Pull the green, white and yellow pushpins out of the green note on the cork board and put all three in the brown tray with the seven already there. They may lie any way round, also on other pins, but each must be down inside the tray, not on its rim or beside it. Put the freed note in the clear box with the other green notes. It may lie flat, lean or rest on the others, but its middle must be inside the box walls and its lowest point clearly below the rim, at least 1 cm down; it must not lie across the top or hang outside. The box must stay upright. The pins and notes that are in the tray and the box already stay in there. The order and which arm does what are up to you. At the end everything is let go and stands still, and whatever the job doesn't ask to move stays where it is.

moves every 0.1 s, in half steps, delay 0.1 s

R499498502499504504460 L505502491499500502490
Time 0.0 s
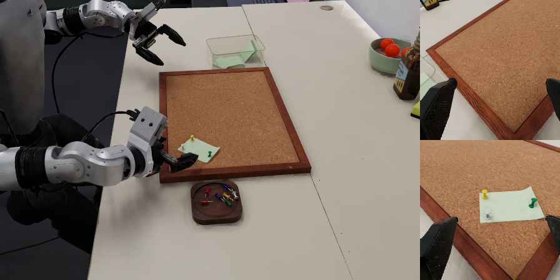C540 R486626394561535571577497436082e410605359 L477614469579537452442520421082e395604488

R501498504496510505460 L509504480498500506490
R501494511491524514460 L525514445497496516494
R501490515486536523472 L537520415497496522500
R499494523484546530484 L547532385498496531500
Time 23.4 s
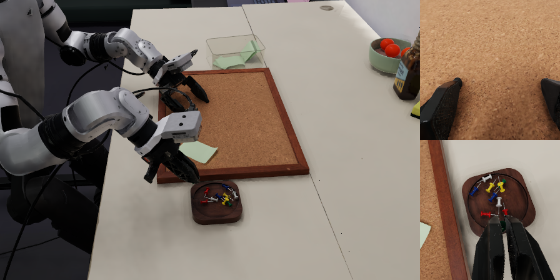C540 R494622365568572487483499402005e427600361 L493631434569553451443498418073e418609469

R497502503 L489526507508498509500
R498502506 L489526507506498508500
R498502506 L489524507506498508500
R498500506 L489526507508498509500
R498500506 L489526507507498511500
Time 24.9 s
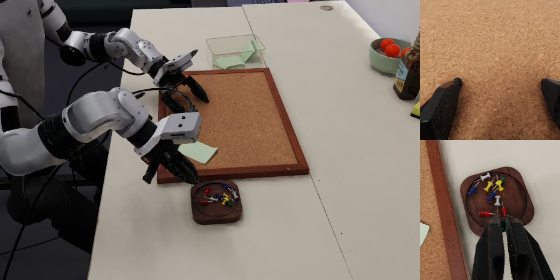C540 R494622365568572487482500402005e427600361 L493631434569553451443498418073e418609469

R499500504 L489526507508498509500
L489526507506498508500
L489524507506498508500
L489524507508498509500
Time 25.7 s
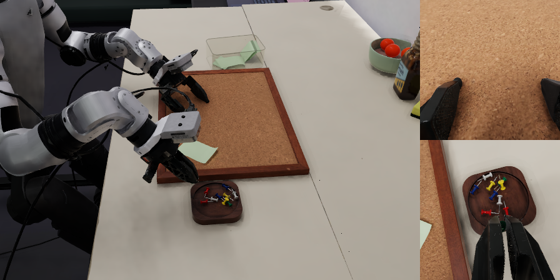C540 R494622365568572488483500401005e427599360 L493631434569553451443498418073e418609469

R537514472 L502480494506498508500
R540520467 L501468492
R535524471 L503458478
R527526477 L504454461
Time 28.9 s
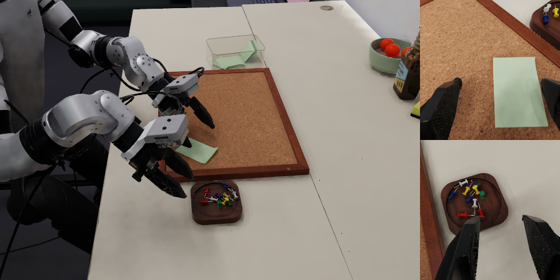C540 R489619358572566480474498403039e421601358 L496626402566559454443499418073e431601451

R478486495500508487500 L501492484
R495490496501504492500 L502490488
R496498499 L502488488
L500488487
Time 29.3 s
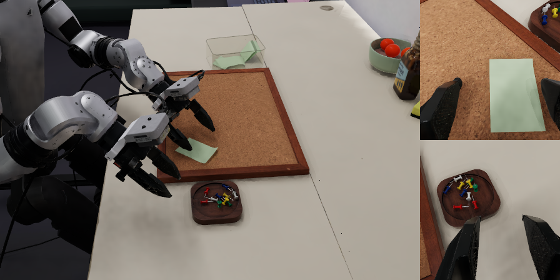C540 R485617357575562476471499404039e415603358 L496626401566559454444499417073e432600450

R499500496 L500488487
R499502496 L499488489
R499502496 L499488489
R499502496 L501488490
R499502496 L501488490
R499502496 L501488490
R499502496 L501488490
R499502496 L501488490
R499502496 L501490492
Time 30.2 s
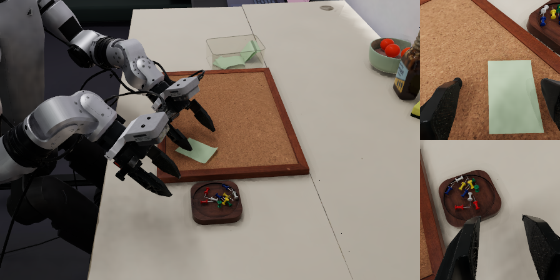C540 R485617357575562477471499404039e415603358 L496626400566559454443499418073e432600450

R499502496 L499494496
R499502496 L499496497
R499502496
hold
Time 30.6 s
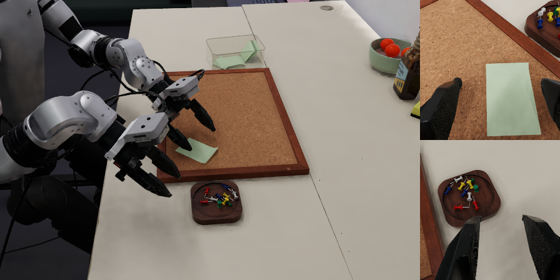C540 R485617357575562476470499404039e415604358 L496625399567558453443500418073e432600449

hold
hold
hold
hold
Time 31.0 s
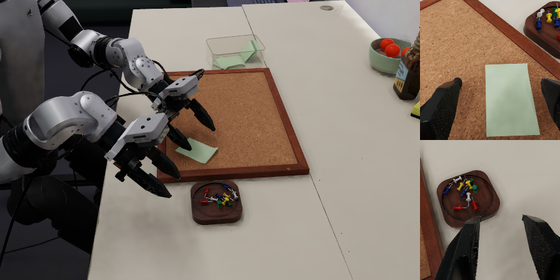C540 R485617357575562476470499405039e415604358 L496625399567558453442500418073e432600449

hold
L508506490
Re502500501 L508506490e507492492
L513512485500496500500
L514520484499496502495
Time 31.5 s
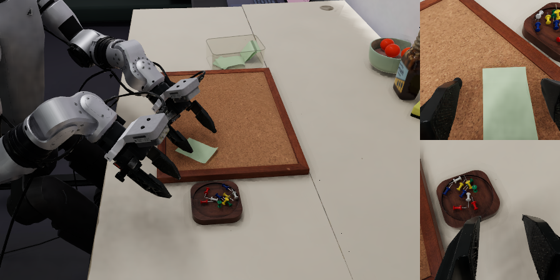C540 R485617357575562476470499405039e415604358 L497625397567558453442501418073e432599448

Re503498499 L513518487499496502495e507486485
L515522488500496500494
L511522491500496500495
L508526494
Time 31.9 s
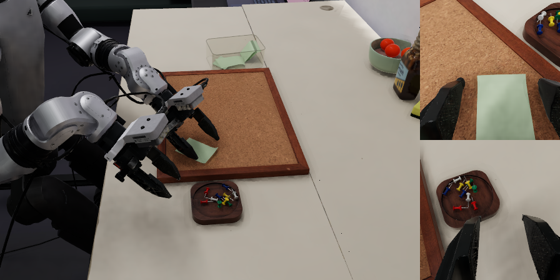C540 R485617357575562476470499405039e415604359 L499627395568558454444501417068e433597445

Re503498499 L506518500e504492495
L504512501
L499512502
L497514508
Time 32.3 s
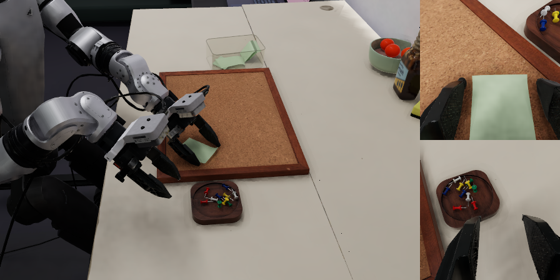C540 R485617357575562476470499405039e415604358 L499630394568557455445501417065e434595443

Re502500501 L499512508e500502506
L497514509
L497516509503500503495
L497514509503500503495
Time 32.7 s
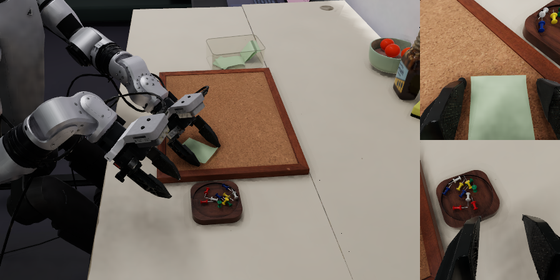C540 R485617357575562476470499405039e415604358 L499630393569556454444500417064e434595444

L498514512503498505494
L498514512503498505494
L500514513503498505494
L500514513503498503494
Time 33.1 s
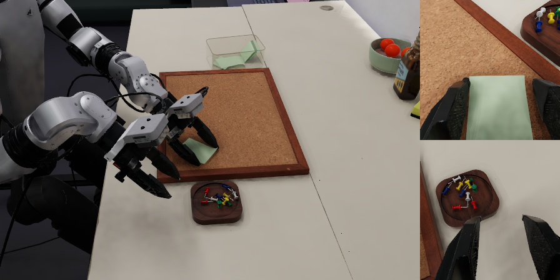C540 R485617357575562476470499405039e415604358 L499630393568556453444500417056e434596444

L500514513503496503494
L501514515503496503494
L499514515503496503494
L500514513503498505494
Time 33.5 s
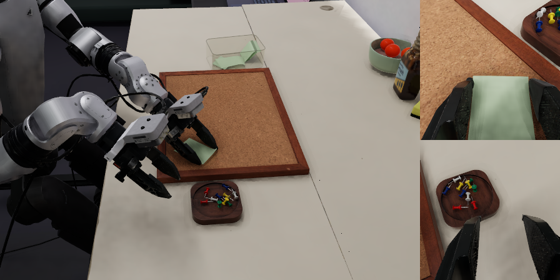C540 R485617357575562476470499405039e415604359 L499630393569556453444500417050e434596444

L500514513503498505495
L500516513504498506495
L503504511503498503507
L506492508
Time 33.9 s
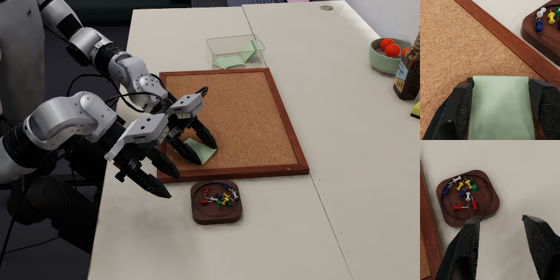C540 R485617357575562476470499405039e415604359 L499630393569556453444500417050e434596444

L501474511
L498458512
L499454516497496501500
L499466523499494502500
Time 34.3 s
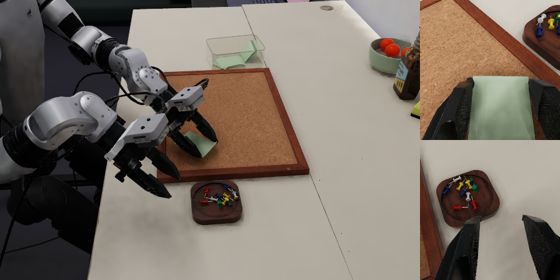C540 R485617357575562476470499405039e415604359 L499626394569557455444501417050e434596446

L502472558499486502500
L503472587498478499500
L505470620496470499500
L505464632497468497500
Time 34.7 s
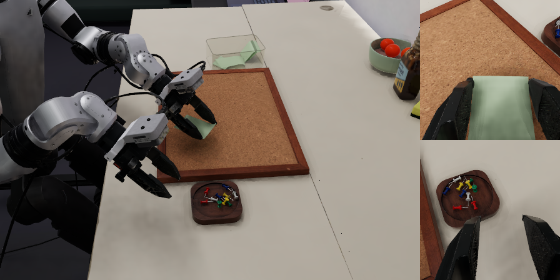C540 R485617357575562476470499405039e415604359 L499622405572558462453501412050e433599451

L505462643497464495500
L504462647497464495500
L503464649495464496500
L506464654497462497500
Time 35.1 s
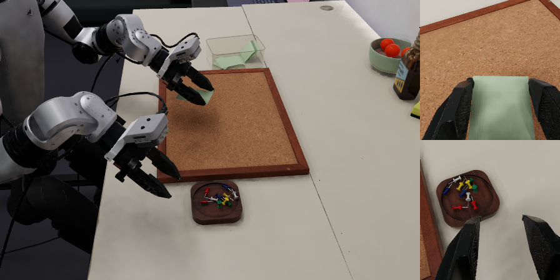C540 R485617357575562476470499405039e415604359 L499616430580556478472502404050e429603461

L505468651497462497500
L504468653497462497500
L502480654497462497500
L502490652497462497500
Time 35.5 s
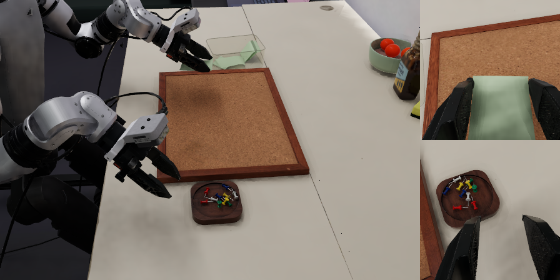C540 R485617357575562476470499405039e415604359 L500612453584554493491501400050e427604469

L503498638497466497500
L505496626497468497500
L503500600496474499500
L501500580498480499500
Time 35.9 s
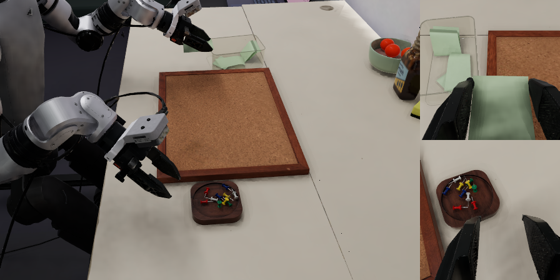C540 R485617357575562476470499405039e415604359 L500610478584553511513500401050e424603477

L499502552498488499500
L499500535500492500500
L499500521
L499500516
